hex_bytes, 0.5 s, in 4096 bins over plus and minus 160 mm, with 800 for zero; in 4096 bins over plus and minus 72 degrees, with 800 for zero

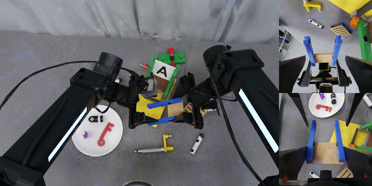R 103 590 138, -57 79 -21, 3 28 96, 70. L 42 591 144, 82 55 -16, 1 26 97, 82. Camera 768, 0 95 31, 100 0 0

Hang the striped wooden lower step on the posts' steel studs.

800800800800800800A627FE80D779800800800016
